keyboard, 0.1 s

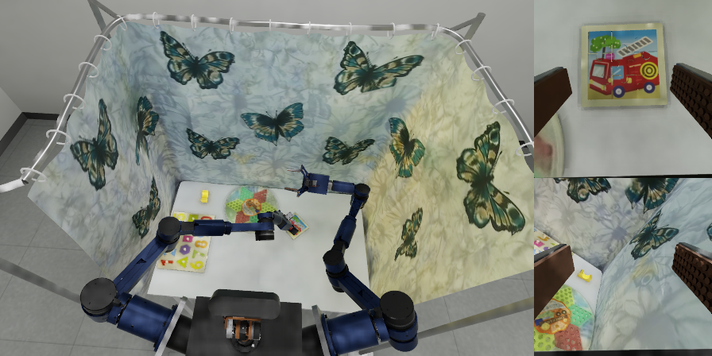R 102 1065 728, -99 1 17, 12 -66 74, 75. L 139 1323 641, 39 86 32, 62 1 -78, 75. Camera 1390, 1 82 57, 100 -2 0

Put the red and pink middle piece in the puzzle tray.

esc
